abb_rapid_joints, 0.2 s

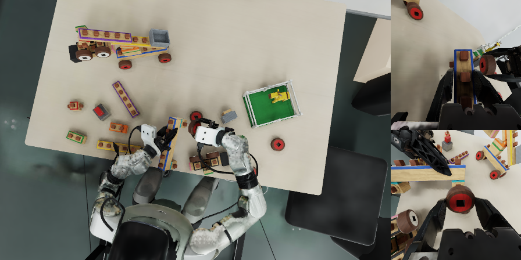R joints -62 -53 44 8 33 15 58, 332 -40 124, 15 79 -60, 98 -2 21, 51. L joints -21 23 -10 -36 -88 41 56, 310 43 116, 82 -39 -41, -12 -83 55, 31. Camera 268 -50 935, 7 1 -100, 25 -97 0
T_ROB_R: MoveAbsJ [-62.2,-53.2,44.2,8.2,33.3,15.5,58.3], vmax, fine, tool0;
T_ROB_R: g_MoveTo 51.3;
T_ROB_L: MoveAbsJ [-21.3,23.3,-10.3,-35.9,-88.1,41.5,55.8], vmax, fine, tool0;
T_ROB_L: g_MoveTo 31.4;

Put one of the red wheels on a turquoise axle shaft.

T_ROB_R: MoveAbsJ [-61.8,-52.1,43.5,7.8,34.3,15.6,57.2], vmax, fine, tool0;
T_ROB_R: g_MoveTo 11.0;
T_ROB_L: MoveAbsJ [-20.3,22.6,-10.5,-37.1,-86.6,40.7,53.8], vmax, fine, tool0;
T_ROB_L: g_MoveTo 0.0;
